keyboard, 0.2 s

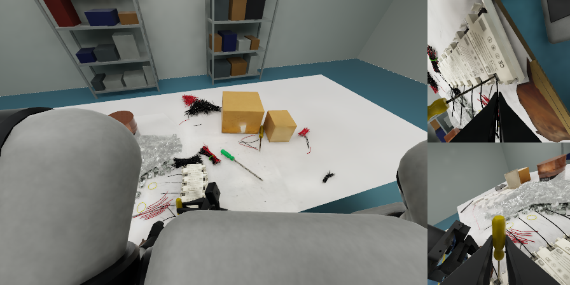R -92 463 166, -97 3 24, 24 37 90, 17. L -124 532 120, 19 80 57, -37 60 -71, 2. Base. Camera 573, 1 73 69, 100 -1 0

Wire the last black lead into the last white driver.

R> a2 r4 w1 x17 L> a1 w2 x2
